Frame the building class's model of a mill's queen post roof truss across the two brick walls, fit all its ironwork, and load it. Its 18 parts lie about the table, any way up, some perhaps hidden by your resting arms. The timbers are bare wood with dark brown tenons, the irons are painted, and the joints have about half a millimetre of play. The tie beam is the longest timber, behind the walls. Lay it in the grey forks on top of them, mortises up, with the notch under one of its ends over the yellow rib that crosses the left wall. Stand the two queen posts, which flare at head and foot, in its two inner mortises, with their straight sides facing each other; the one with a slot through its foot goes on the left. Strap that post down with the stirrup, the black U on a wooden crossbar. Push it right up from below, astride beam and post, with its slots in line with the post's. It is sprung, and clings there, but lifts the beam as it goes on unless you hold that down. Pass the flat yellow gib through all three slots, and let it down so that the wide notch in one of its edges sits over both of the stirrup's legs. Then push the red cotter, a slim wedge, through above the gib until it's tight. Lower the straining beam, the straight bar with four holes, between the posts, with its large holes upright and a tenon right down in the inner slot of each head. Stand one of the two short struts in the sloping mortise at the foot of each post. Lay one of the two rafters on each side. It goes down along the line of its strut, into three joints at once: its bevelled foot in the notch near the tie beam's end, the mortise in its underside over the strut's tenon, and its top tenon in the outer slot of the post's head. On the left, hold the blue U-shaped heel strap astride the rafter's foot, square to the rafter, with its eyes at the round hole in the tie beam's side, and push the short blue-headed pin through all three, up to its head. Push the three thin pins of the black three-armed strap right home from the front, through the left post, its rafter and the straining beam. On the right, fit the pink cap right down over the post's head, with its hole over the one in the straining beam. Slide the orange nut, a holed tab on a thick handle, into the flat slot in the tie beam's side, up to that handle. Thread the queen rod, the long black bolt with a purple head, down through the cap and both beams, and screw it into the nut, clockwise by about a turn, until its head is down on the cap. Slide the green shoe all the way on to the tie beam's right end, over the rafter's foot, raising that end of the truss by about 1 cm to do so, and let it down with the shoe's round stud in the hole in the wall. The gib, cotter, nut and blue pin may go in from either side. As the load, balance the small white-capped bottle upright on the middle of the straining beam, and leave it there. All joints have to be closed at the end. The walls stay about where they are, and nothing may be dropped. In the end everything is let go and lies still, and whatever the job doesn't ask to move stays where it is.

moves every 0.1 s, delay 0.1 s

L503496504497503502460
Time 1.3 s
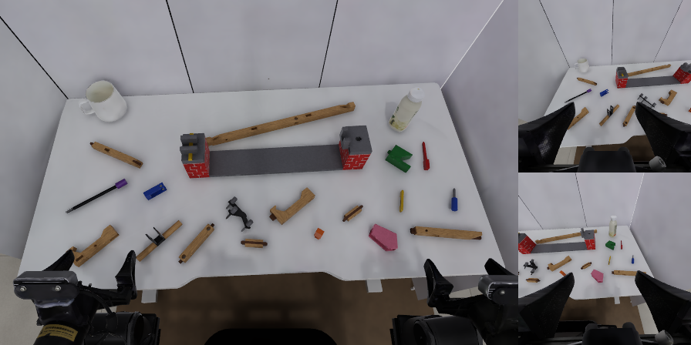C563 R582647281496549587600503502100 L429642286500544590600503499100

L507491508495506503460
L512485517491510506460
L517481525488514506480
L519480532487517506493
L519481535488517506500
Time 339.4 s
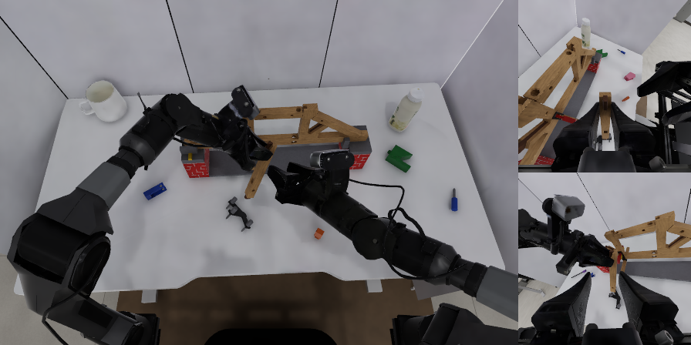C563 R505642324438534571575553540045 L504650338574566508532475409017

R483534492500513496500
R490524495500509496500
R495520496500507496500
R496518496501506495500
R495518495501506495500
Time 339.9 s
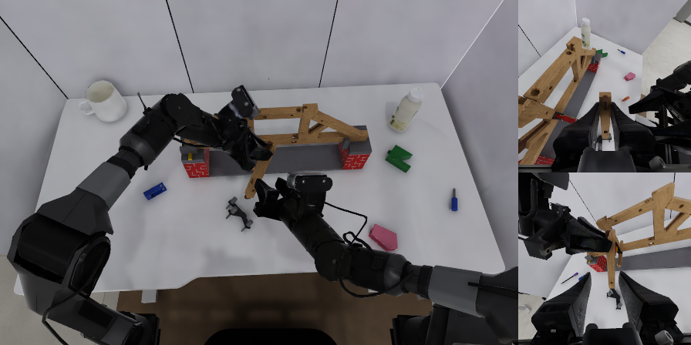C563 R500653322451537579582550528045 L504650338574566508532475409017

R495516495501505495500
R496512497501504496500
R495509499501503497500
R495508501501502497500
R494507502501501497500
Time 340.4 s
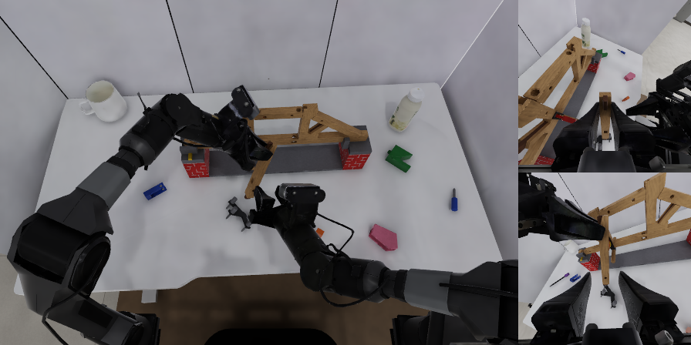C563 R500659321459539583587545521045 L504650338574566508532475409017

R494507502501501498500
R494507502501501498500
R495505501
R495503500
R495501499
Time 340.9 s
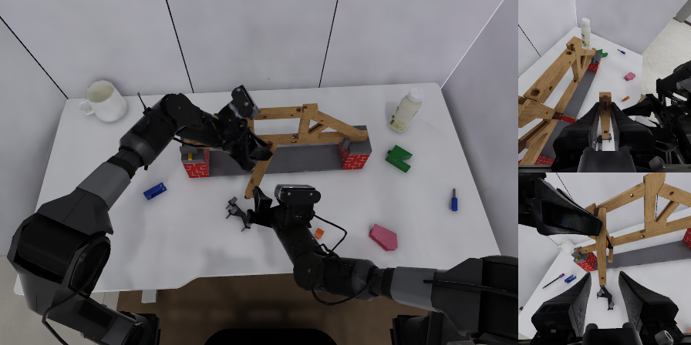C563 R499662322462540584589542520045 L504650338574566508532475409017

R495500499
R495500499
R495500499
R496499499
R497499499
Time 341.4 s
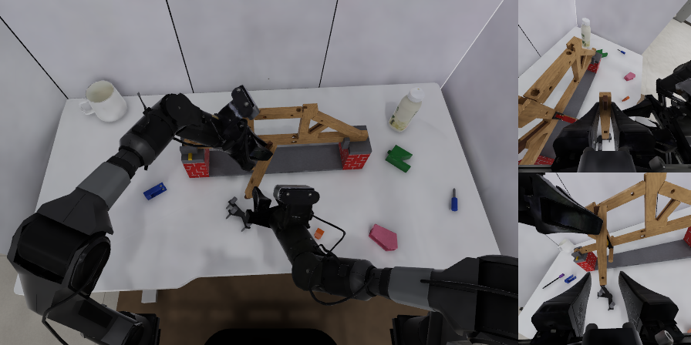C563 R499663322462540584588542519045 L504650338574566508532475409017

hold
hold
hold
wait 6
R496502508501499500488
R494504514501499500488
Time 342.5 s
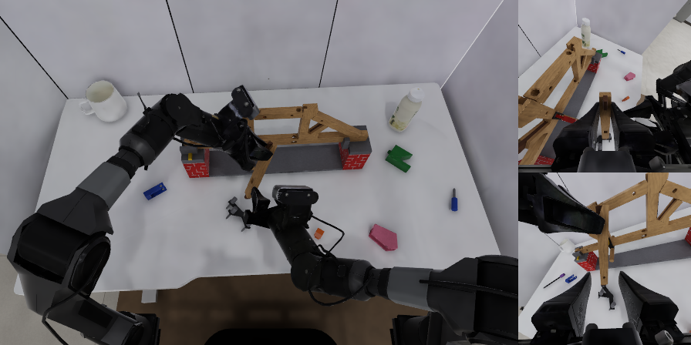C563 R498663322462540584588542520041 L504650338574566508532475409017

R494504516501499500494
R495506515
R495506512
R496505508
R497505507
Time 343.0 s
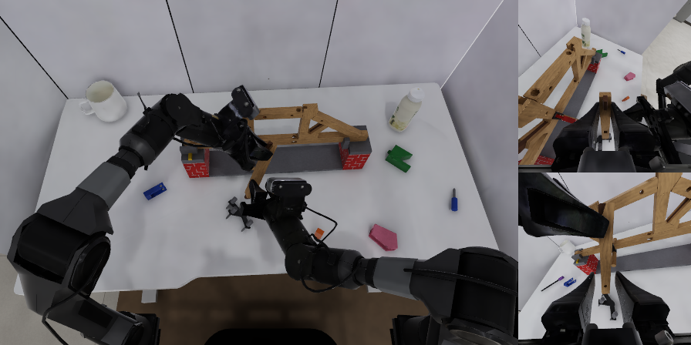C563 R495664328461538584588542522033 L504650338574566508532475409017

R497505508
R497505509
R498505507
R498504506
R498504505
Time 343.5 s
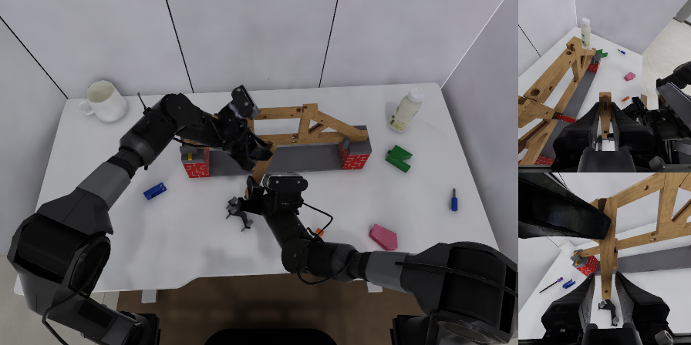C563 R494665330461538584588542522033 L504650338574566508532475409017

R499503504
R500503502
R501502502
R501502501
R501502501
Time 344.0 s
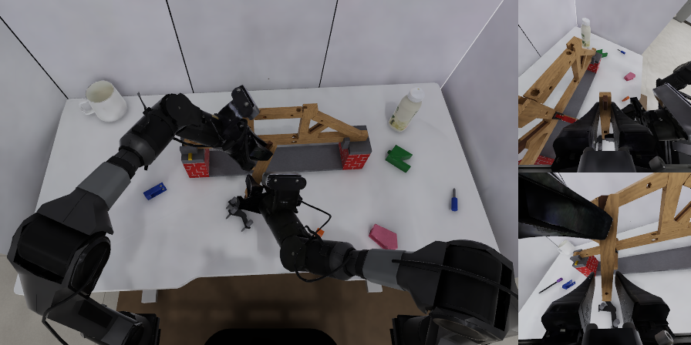C563 R494666331461538584588542522033 L504650338574566508532475409017

hold
R500501501500500500468
R500500501500500500468
R500500500500500500483
R500500500500500500483
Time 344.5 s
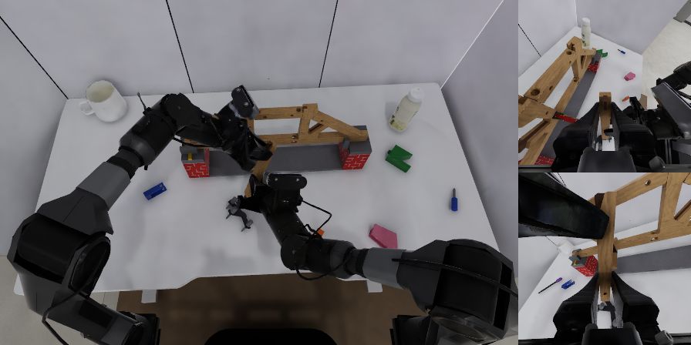C563 R494666332461539584588542521018 L504650338574566508532475409018

R500500500500500500483
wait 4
L500500501500500500514
L499500501501499500513
L499499501501499500510
hold
L494493501
L488488500
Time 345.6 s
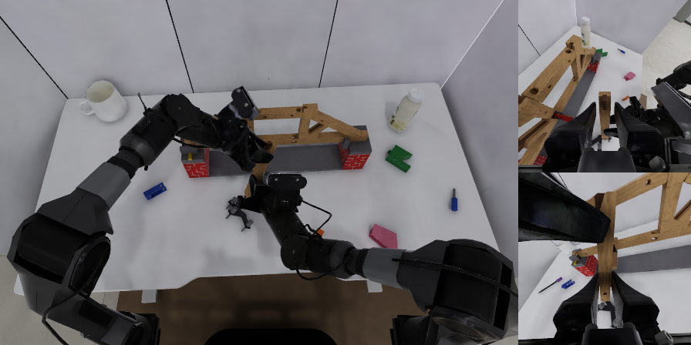C563 R494666332461539584588542521018 L504650338574567507532474409029

L483484500
L481481500
L470484502501493503500
L460488502500486506500
L463493502500486507500
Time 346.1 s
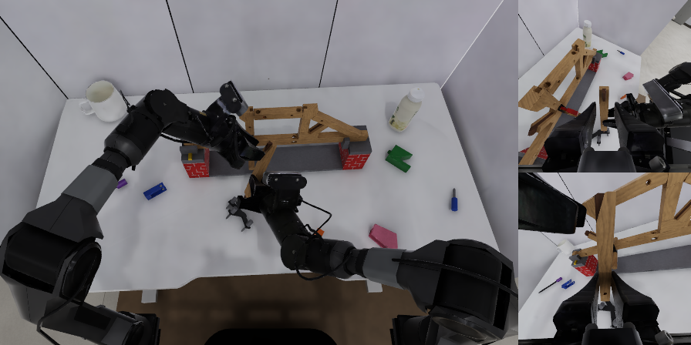C563 R494666332461539584588542521018 L498645338574567510535474410029

L460498501500484508530
L457499501500482508530
L463499501500485507516
L461498502502483507500
L457498501502481507500
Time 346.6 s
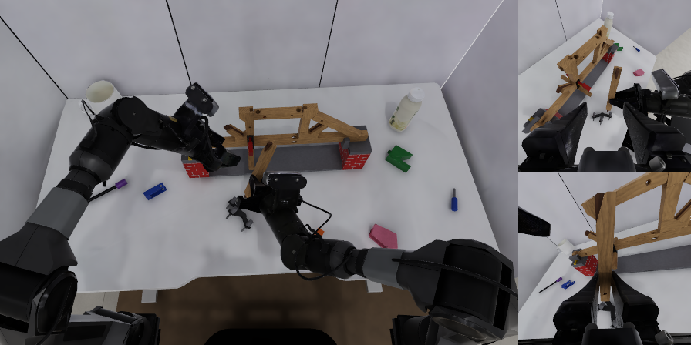C563 R494666332461539584588542521018 L483644336565574521554475420059

L462498502502483506500
L461497501503482506500
L457497499503480507500
L463497500503483506500
L461497498504482506500
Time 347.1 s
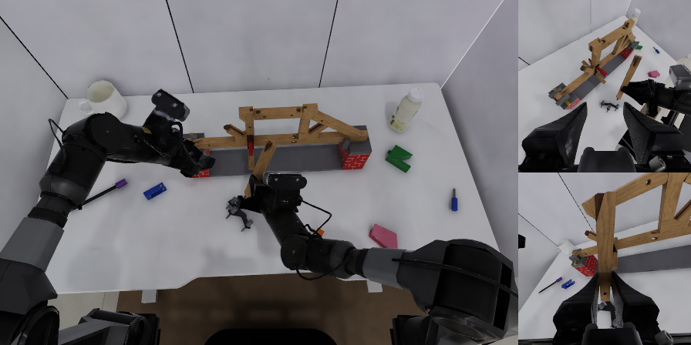C563 R494666332461539584588542521018 L469644334552578534573480435059

L458498496504480506500
L465498498504483505500
R492495506501501502490 L463497496504482506500
R484490512502503505490 L458497494505480506500
R486491511502503504490 L465497495504484505500
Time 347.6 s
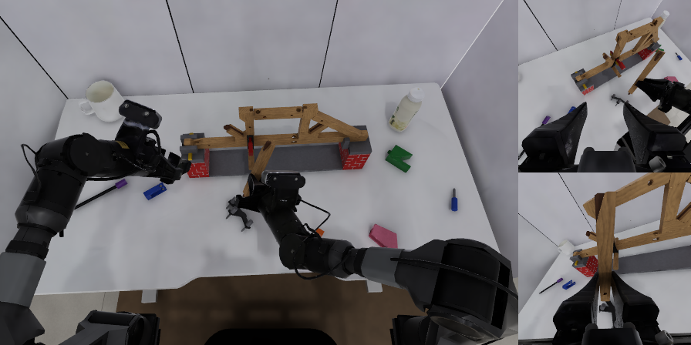C563 R492666332461538584588543522018 L456644331539580546587485452059

R483490515503505506490 L466497495505484505500
R479488519503507508490 L466497494505484505500
R476486521503507509490 L465497493505483505500
R474485522502508511490 L465497492506482505500
R473485524502508512490 L464497491506482505500
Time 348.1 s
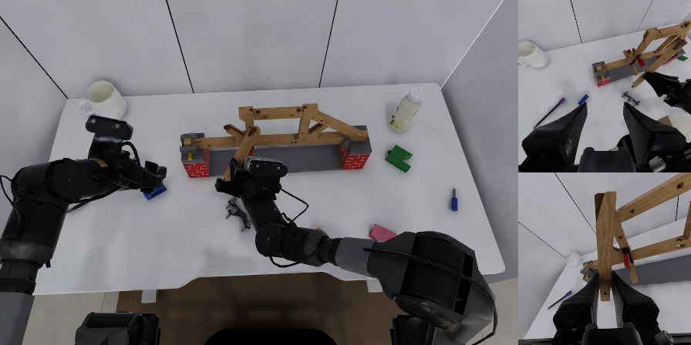C563 R482660340462530588584551519018 L443644327524580554595490472059

R475487523502508512490 L466496491506483505500
R475488524503509513490 L464496489507482505500
R475489526503510514490 L463496486508480505500
R481492521502509512490 L468496489507483505500
R484494519501508512490 L471496490507485505500
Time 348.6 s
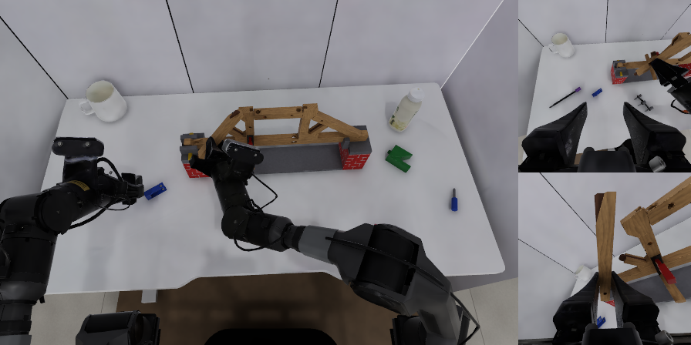C563 R471655349467520592577563514018 L432644322509578561600495492059

R486496519501508513490 L473496491507486505500
R487497518501508513490 L475496492507487504500
R493499512500506508490 L482495496505491504500
R496501511500505507490 L484495498505493504500
R497502511500505508490 L485495498505494504500
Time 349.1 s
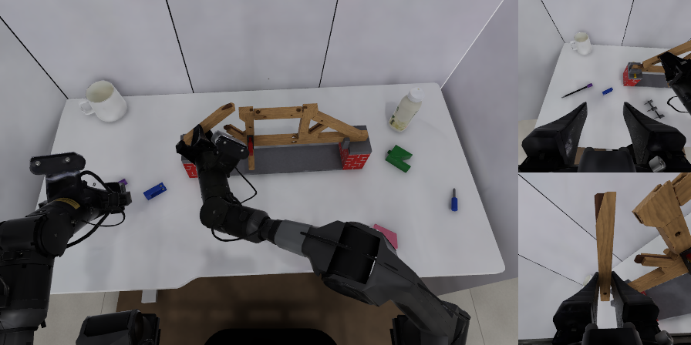C563 R464654357473512596567574509018 L423644317496576565600497510059

R497503511500505508490 L486495497505494504500
R499503509500505507490 L487495498504495503500
R502504507500504505490 L490494500504496503500
R504505505500503505490 L492494502504497503500
R504506505500503504490 L493495503503498503500
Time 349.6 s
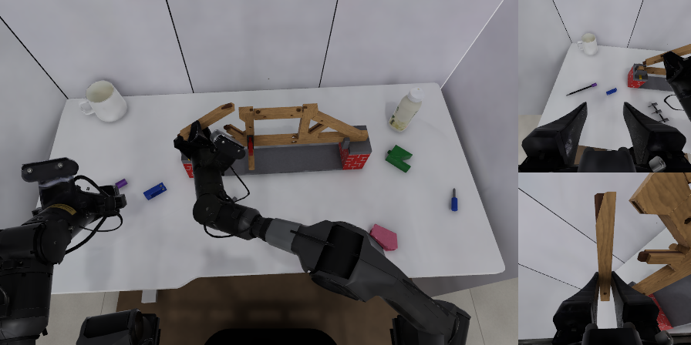C563 R462656360478509597561579506018 L420644315491574566599498516059

R504506505500502504490 L493495503503499503500
R503503504 L495495503503499503500
R502500503 L496496503503500503500
R502499501 L497497501
L498499501
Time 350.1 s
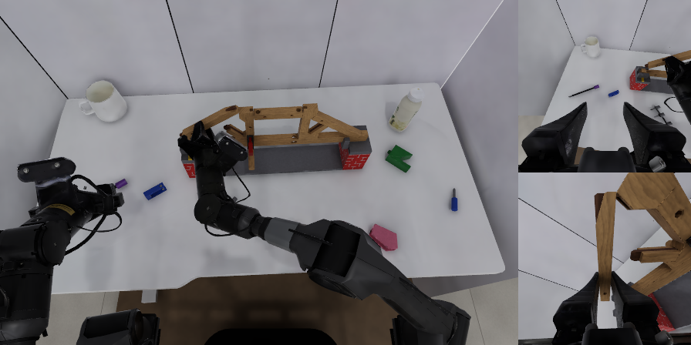C563 R463658361480509598557582505018 L419643316488572568598500517059

L499500500
hold
hold
hold
hold
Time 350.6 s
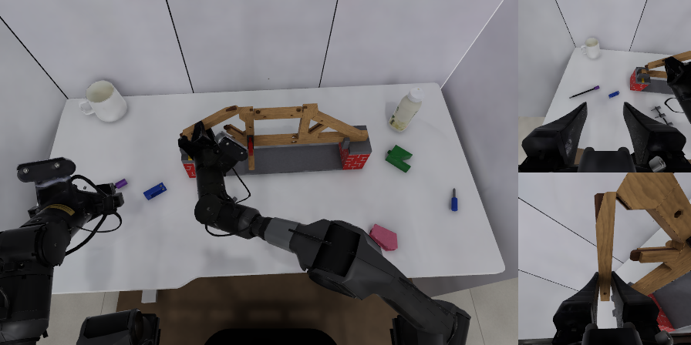C563 R463658361480508598557582505018 L419643316488572569599500517059

hold
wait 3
R502501501
R504504501
R505507501
R505508502
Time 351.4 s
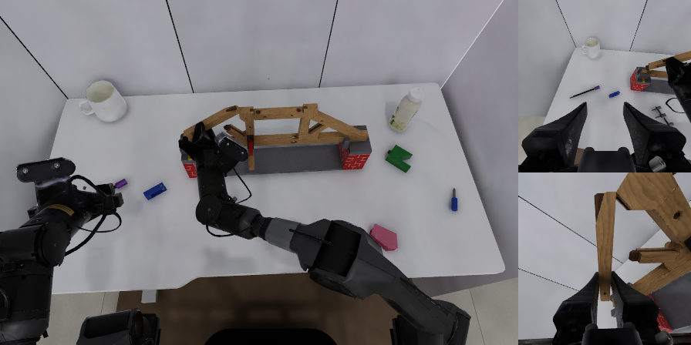C563 R464658361479508597559581506018 L418643316488572569599501517059

R505508502
R507511503498502501490
R508513503
R508513503
R507513504498502501490
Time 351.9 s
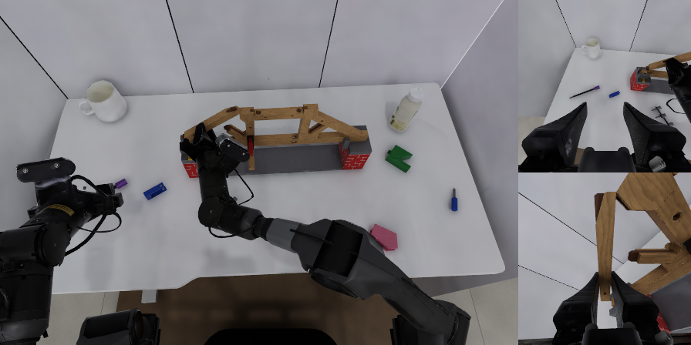C563 R464659361478506597560580508018 L418643316488572569599501517059

R507512504497502502490
R507512504497502502490
R507512504497502502490
R506512504497503502490
R506511504497503502490
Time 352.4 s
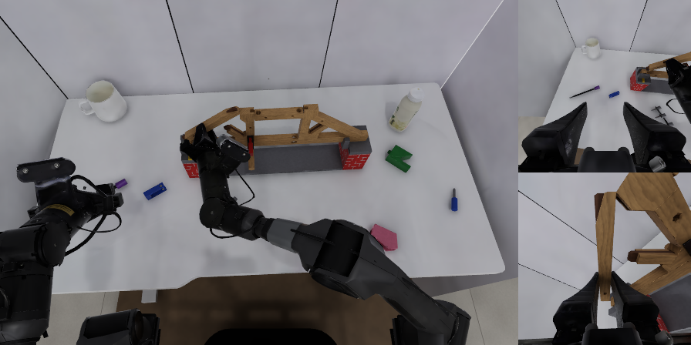C563 R464659361477506597560579509018 L418643316488572569599501517059

R506510504497502502490
R505510504497502502490
R505510503497502502490
R506510503497502501490
R506511503497502501490
R507512504498502501490
R508513504498502501490
R508514504497502502490
R509515504497502502490
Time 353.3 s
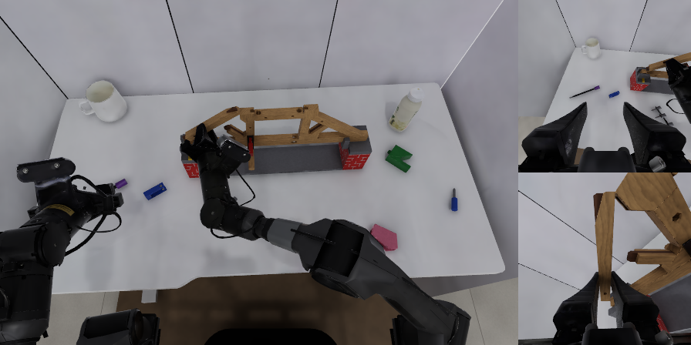C563 R464659361477505597560579510018 L418643316488572569599501517059

R509516504497502502490
R511518505496503502490
R512520505496503502490
R513521505496503502490
R513523506495504503490
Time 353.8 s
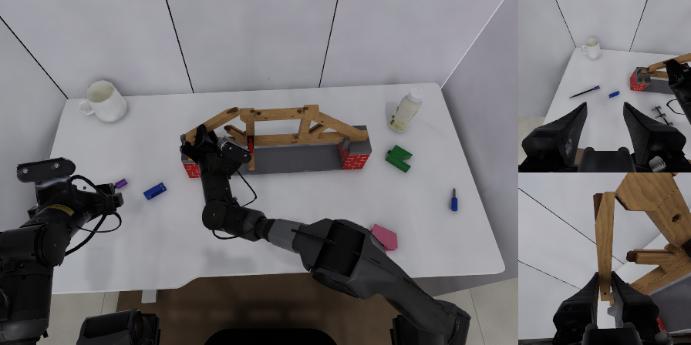C563 R464659360476504597560579512018 L418643316488572569599501517059

R513525507494504503490
R513525507493505503490
R513524507493505503490
R513524507494504502490
R513524507494504502490
R513524507493504503490
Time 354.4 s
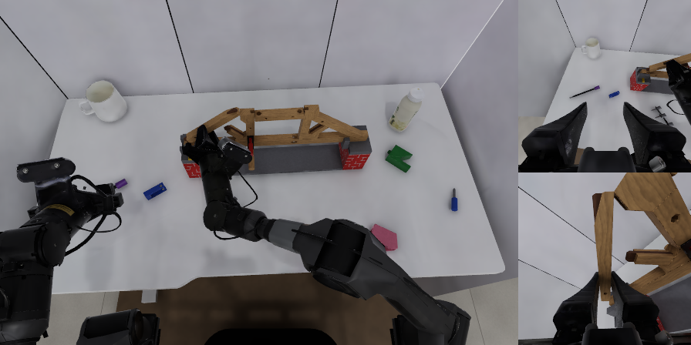C563 R465659360475503597561579513018 L418643316488572569599501517059

R512524507493505503490
R512524507493505503490
R512523507494504503490
R512523507494504503490
R512524507493505503490
R512524507493505503490
R512523507494504503490
R512523507494504503490
R512524507493505503490
R510522506493504503490
R509520506494504503490
R507517505494504503490
R506514505494504503490
R504512505495504503490
R503511504496504503490
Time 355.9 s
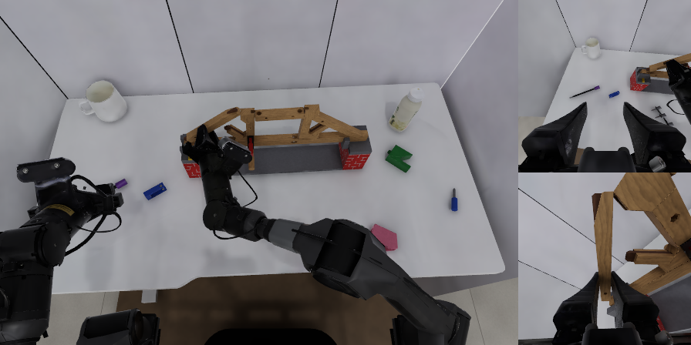C563 R465659360476504597560579512018 L418643316488572569599501517059

R502509503497503503490
R501507502497503502490
R499505501498503502490
R498503500498502502490
R500505500
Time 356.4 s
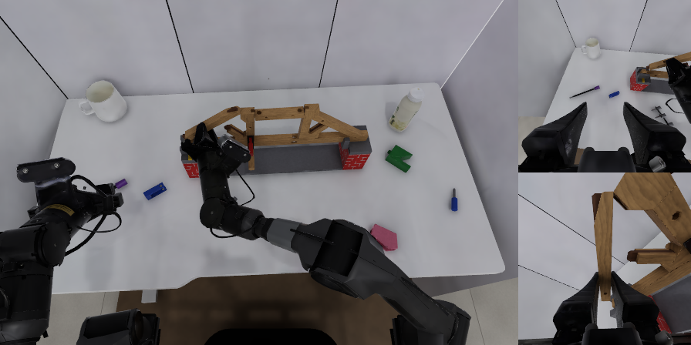C563 R464658361478504597557581510018 L418643316488572569599501517059

R502507500
R503508501
R504510501
R504510500
R504509501
R503509501
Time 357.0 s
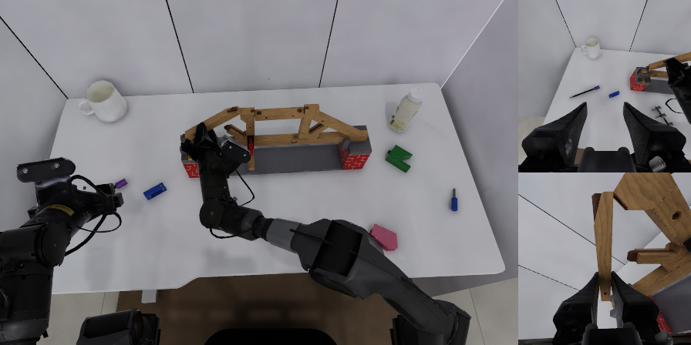C563 R464658361478504597558581510018 L418643316488572569599501517059

R503509501
R503509501
R503509501
R503509501
R503509501
R503509501
R503509501
R503509501
R503509501
R503509501
R503509501
R503510502
R503512503497501501490
R503512503497501501490
R503512503497501501490
R503512503497501501490
R503512503497501501490
R503512503497501501490
R503512503497501501490
R503512503497501501490
R503512503497501501490
R504512503498501501490
R505512503498502501490
R505513503497502501490
R506515503497502501490
R507516503497502501490
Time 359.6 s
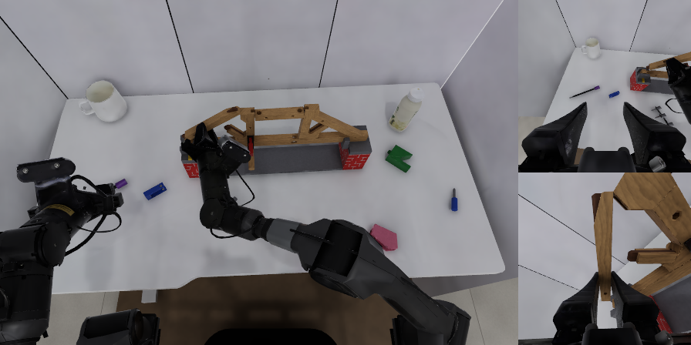C563 R464658361478503597557581510018 L418643316488572569599501517059

R508517503497502501490
R508518504497502501490
R509518504497502501490
R510520504496502502490
R512522504496502502490
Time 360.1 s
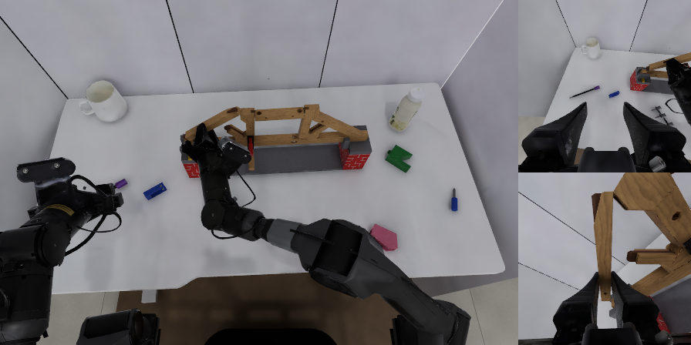C563 R464659361477502597558580512018 L418643316488572569599501517059

R512522504495503502490
R513525505494503503490
R513527506493504503490
R513526506493504503490
R513526506493504503490
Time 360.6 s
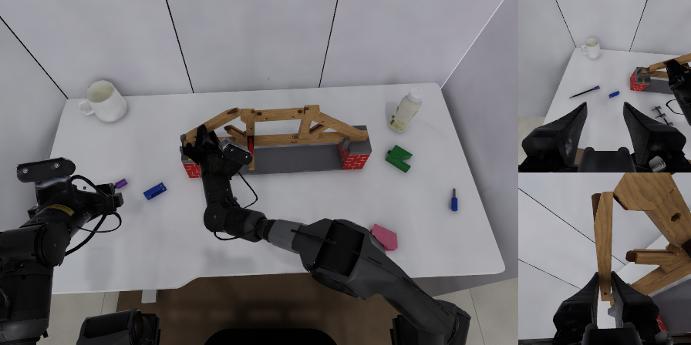C563 R465659360475501597559579514018 L418643316488572569599501517059

R513526506493504503490
R513526507493505503490
R512525507493505504490
R512525507493505504490
R512525507493505504490
R513525507493505504490
R512525507493505504490
R512525507493505504490
R512525507493505504490
R512525507493505504490
R512525507493505504490
R512525507493504503490
R511523506493504503490
R509522505493504503490
R507519505493504503490
R506516505494504503490
R505514504494504503490
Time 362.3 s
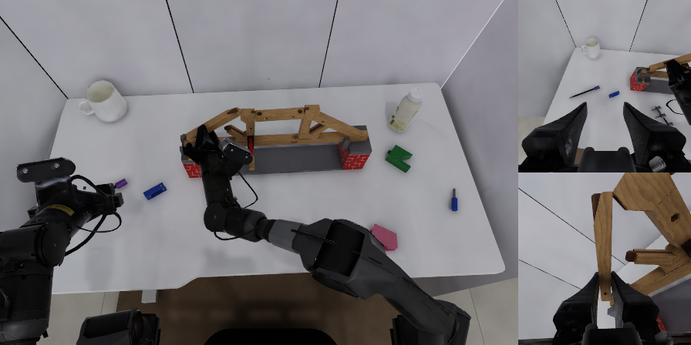C563 R465659360476501597559580514018 L418643316488572569599501517059

R503512503495504503490
R502510503496503503490
R501508502496503502490
R500505501497502501490
R498503501497502501490
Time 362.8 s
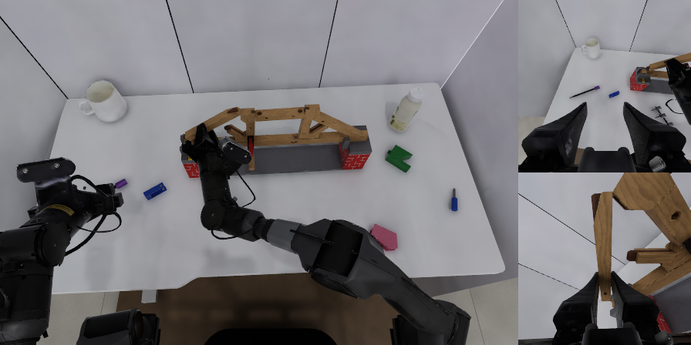C563 R464658360477503597557581511018 L418643316488572569599501517059

R500505501
R502506501
R503508501
R504510501
R504510501
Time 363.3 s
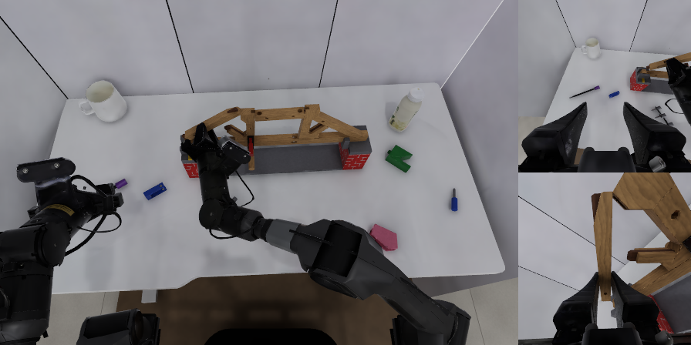C563 R464658361478503598557582510018 L418643316488572569599501517059

R504509501
R504508502
R504508502
R504508502
R504508502
R504509502
R504508502
R504508502
R504508502
R504508502
R504508502
R504508502
R504508502
R503511503
R502513505
R502512504
R503512504
R503512504
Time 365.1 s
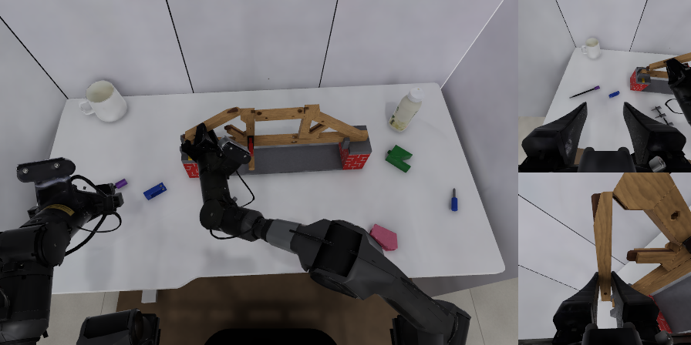C563 R464658361478503598557581510018 L418643316488572569599501517059

R503512504
R503512504
R503512504
R503512504
R503512504
R503512504
R504513504
R505514504
R505515504
R506516504
R507517505498502500490
R508518505497502500490
R508519504497502501490
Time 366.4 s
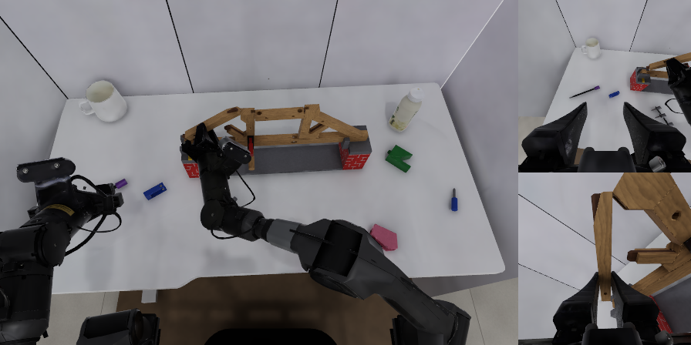C563 R464658361477502597557581512018 L418643316488572569599501517059

R510521504497502501490
R512523504496502501490
R513523504496503502490
R512525505494503502490
R513527506493504503490
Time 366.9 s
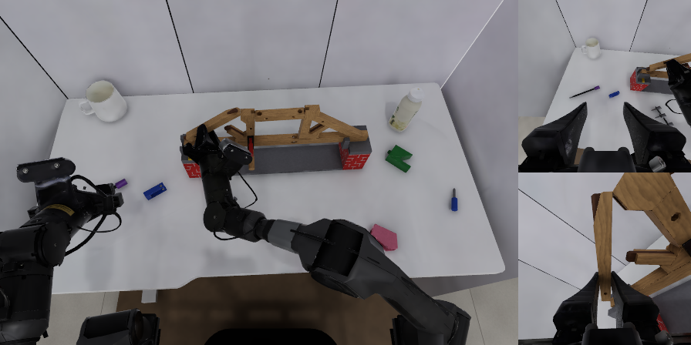C563 R465659360476500597559580515018 L418643316488572569599501517059

R513527506493504503490
R512526506493504503490
R512526506493504503490
R512526506493504504490
R512526506493505504490
R512526506493505504490
R512526506493504503490
R512526506493504503490
R512526506493505503490
R512526506493505503490
R512526506493504503490
R512526506493504503490
R512526506493505503490
R512526506493504503490
R511524505493504503490
R509522504493504503490
R507519504493504503490
R506516504493504503490
R505513503494504503490
R503511503494503503490
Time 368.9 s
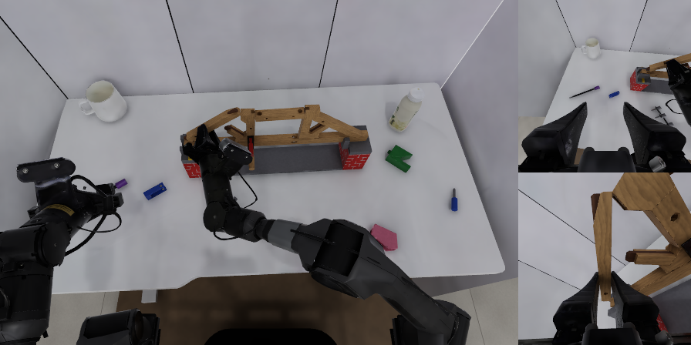C563 R465659360476501597558580514018 L418643316488572569599501517059

R502509502495503503490
R501507502496503502490
R500505502497502502490
R499503501497502501490
R501505501
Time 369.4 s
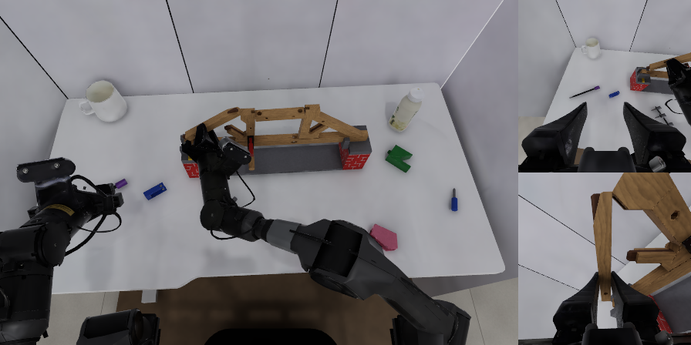C563 R464658360478502598557582511018 L418643316488572569599501517059

R503507502
R504508502
R504510502
R504510502
R504509502
R504509502
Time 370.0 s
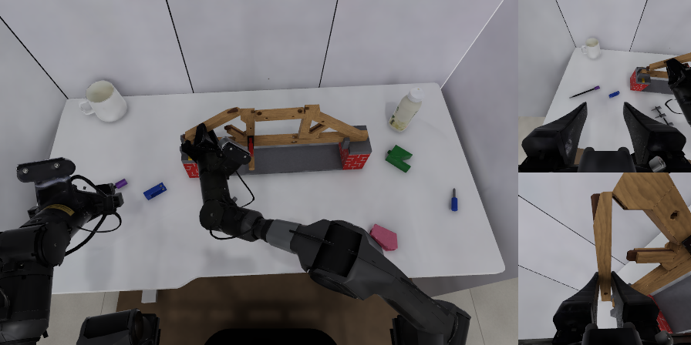C563 R464658360478503598557582510018 L418643316488572569599501517059

R504509502
R504509502
R504508502
R504509502
R504509502
R504509502
R504509502
R504508502
R504508502
R504509502
R504509502
R503511503
R503513505497502501490
R503513505497502501490
R503512504
R503513504
R503513504
R503513503
R503513503
R503513503
R503513503
R504513503
R504513503
R505514504
R506515503
R506516504
R507517504
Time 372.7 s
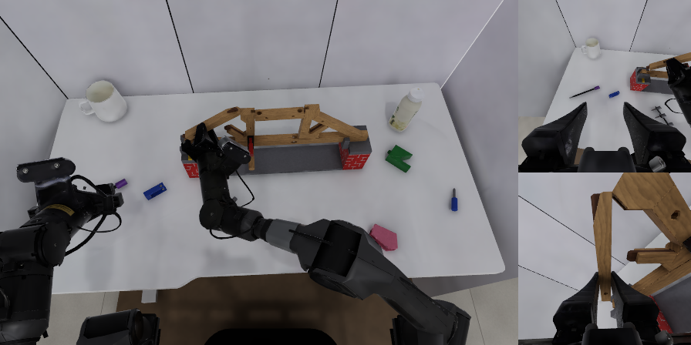C563 R464658361478502598557582511018 L418643316488572569599501517059

R508518504497501501490
R508519504497502501490
R510520504497502502490
R512522503496502502490
R512523503496502502490
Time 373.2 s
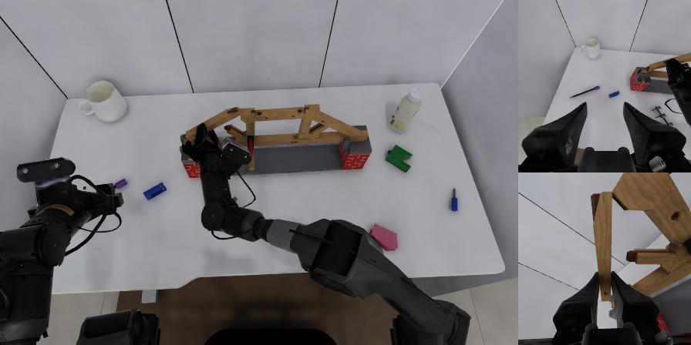C563 R465659360477501597558580513018 L418643316488572569599501517059

R512525505494503503490
R513527506493504503490
R513527506493504503490
R513526506493504503490
R513526506493505503490
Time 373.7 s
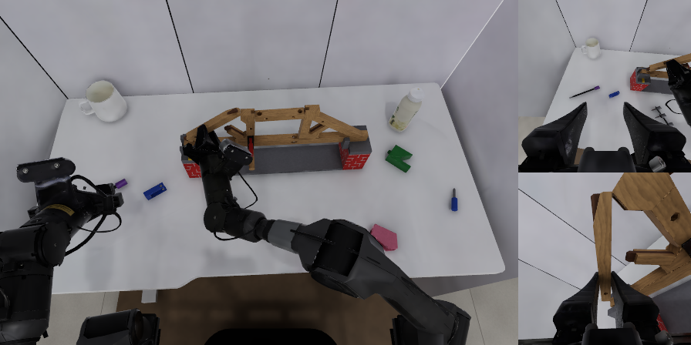C563 R465659360476500597559580515018 L418643316488572569599501517059

R512526506493505504490
R512526506493505504490
R512526506493504504490
R512526506493504504490
R512526506493505504490
R513526506493505503490
R513526506493505503490
R513526506493505503490
R512526506493505503490
R512526506493505503490
R512526506493504503490
R511524505493504503490
R509522505493504503490
R508519505493504503490
R506516504493504503490
